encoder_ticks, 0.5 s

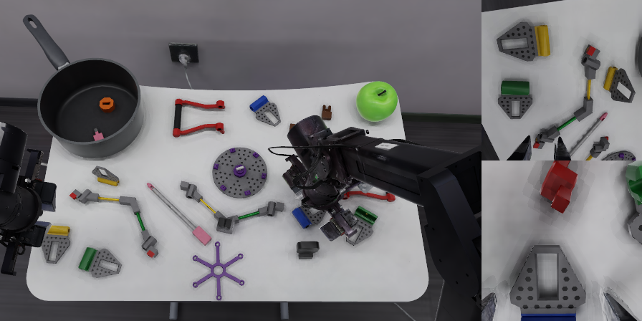R joints 26 114 63 -37 1 82, 299 -160 21, 0 0 -100, -84 -54 0, 71. L joints -7 69 49 -54 0 -89, 242 272 154, 21 -4 -98, 97 -14 21, 15. Camera 19 -13 841, 42 -2 -91, 0 -100 2
2343,3342,2763,1623,2056,2987,71,1963,2839,2606,1432,2045,1036,15

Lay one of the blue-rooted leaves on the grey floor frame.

2343,3352,2760,1638,2055,2987,72,1963,2839,2606,1432,2045,1036,16
